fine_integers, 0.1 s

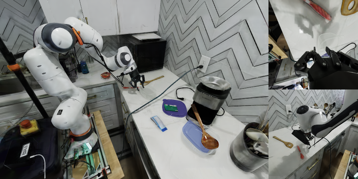R 486 110 71, 23 -41 -88, 97 1 24, 48. Camera 100 -542 611, 36 72 -59, 89 -46 -2
48608,11013,7092,19227,18432,-1718,4797

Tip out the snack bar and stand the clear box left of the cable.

47618,12408,11139,19240,18667,-1898,4813
